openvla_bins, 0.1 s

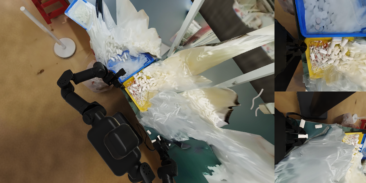R 190 399 1363, -7 -38 92, 82 -54 -16, 12. L -122 -35 1441, 44 34 83, 48 70 -54, 0. Camera 1458, 0 -15 -99

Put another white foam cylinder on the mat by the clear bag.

128 130 133 128 128 128 0 128 128 128 128 128 128 0
